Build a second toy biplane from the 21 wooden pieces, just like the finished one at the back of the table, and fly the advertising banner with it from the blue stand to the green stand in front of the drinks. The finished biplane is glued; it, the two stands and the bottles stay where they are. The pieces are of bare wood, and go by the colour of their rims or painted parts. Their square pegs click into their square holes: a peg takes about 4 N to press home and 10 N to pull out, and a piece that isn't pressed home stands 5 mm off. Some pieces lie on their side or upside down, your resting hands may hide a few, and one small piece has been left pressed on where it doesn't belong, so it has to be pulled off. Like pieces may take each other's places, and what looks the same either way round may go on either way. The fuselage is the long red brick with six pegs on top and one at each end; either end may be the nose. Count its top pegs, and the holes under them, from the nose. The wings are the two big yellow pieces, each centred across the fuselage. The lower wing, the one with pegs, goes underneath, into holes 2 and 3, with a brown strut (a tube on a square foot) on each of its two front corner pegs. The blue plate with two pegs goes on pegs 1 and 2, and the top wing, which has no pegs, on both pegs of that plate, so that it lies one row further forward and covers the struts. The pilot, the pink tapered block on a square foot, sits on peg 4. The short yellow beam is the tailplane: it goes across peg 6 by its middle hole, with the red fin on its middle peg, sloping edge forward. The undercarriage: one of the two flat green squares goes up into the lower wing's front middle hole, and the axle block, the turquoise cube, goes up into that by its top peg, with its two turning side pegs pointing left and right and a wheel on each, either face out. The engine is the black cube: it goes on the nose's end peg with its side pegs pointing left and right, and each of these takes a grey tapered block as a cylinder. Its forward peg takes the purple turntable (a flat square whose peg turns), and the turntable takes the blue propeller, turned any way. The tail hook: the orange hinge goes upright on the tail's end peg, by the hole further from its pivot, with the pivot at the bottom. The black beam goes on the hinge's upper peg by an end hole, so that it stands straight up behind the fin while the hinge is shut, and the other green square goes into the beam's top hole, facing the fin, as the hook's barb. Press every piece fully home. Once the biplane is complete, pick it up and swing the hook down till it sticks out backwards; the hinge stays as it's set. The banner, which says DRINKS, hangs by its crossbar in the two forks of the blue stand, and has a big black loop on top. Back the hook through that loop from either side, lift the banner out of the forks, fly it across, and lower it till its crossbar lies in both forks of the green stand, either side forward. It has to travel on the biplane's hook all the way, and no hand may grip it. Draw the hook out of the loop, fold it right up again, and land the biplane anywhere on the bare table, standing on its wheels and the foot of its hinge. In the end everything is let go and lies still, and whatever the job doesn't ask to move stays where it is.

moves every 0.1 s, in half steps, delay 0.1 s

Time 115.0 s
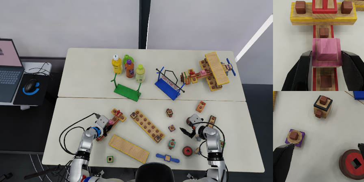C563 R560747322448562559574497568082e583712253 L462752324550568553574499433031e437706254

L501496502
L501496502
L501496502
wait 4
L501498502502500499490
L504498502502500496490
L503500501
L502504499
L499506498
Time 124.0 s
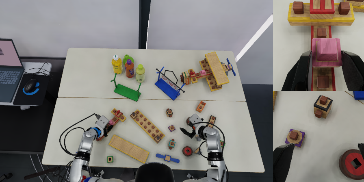C563 R560747322448562559574497568082e583712253 L462751323551567554574498433031e437707253

L498496504
L498496504
L499496503
L499496503
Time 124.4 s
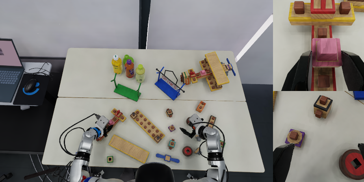C563 R560747322448562559574497568082e583712253 L462751323551567554574499433031e437707253

L499496503
L499496503
L501496502
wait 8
L499496503
L498494501
L499494503
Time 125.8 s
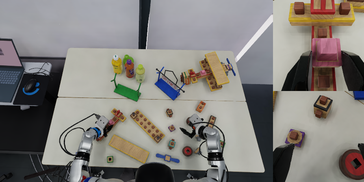C563 R560747322448562559574497568082e583712253 L462751324551567554574499433031e437707253

L500494504
L500496504
L500498504
hold
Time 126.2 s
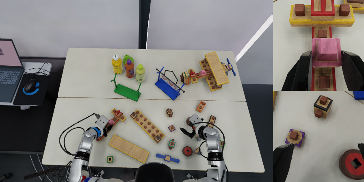C563 R560747322448562559574497568082e583712253 L462751324551567554574499432031e437706253

hold
hold
hold
hold
hold
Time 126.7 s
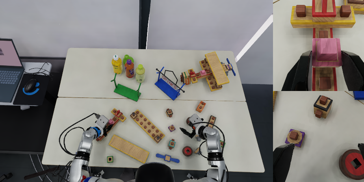C563 R560747322448562559574497568082e583712253 L462751324551567555574499433031e437707254

hold
L500504500
L502506499
L502506499
hold
L499504498
hold
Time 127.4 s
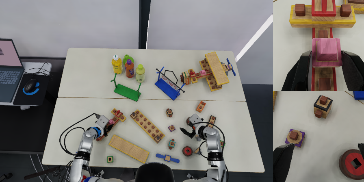C563 R560747322448562559574497568082e583712253 L462751324551566555574498433031e437707254

L500504500
L499506498
L499506498
L499504498
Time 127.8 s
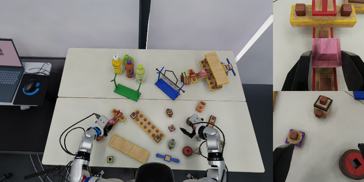C563 R560747322448562559574497568082e583712253 L462751324551566555574499433031e438707254

L499506498
L499508498
L499508498
L501508497
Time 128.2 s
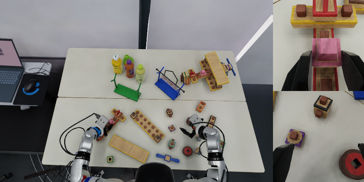C563 R560747322448562559574497568082e583712253 L462751325551566556574500433031e438707254

L500506496
L500508496
L500506496
L500506496
L498506497
L498506497
L500500496
L498494497
L500490496
L497488499
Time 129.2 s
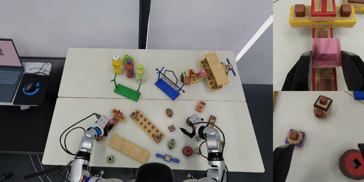C563 R560747322448562559574497568082e583712253 L463751324551567555574499432031e438707254

L496484505500496500490
L495480510500494500490
L495482510
L496482509
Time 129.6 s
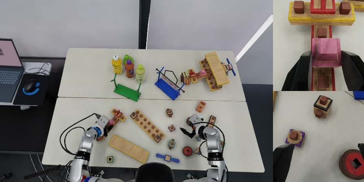C563 R560747322448562559574497568082e583712253 L462751323550569553574498433031e437707254

L497482511507498500490
L497482511507500500490
L497482511506500499490
L498482508506500499490
